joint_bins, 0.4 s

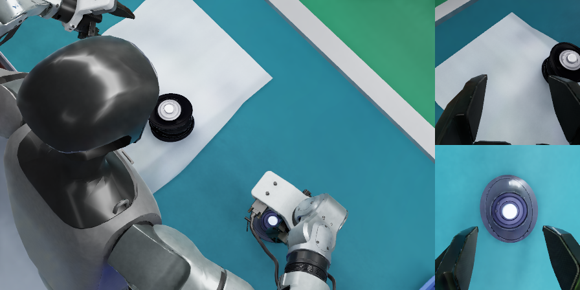R joints -45 -59 51 0 1 12 63, 229 -148 56, -7 34 -94, 98 20 0, 54. L joints 29 66 31 -18 -45 19 -47, 216 248 159, 59 -54 -61, -67 -74 0, 54. Camera -51 -319 1230, 22 27 -94, 78 -63 0

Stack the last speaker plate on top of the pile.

129 134 131 133 124 127 124 170 128 128 128 128 128 128 128 171
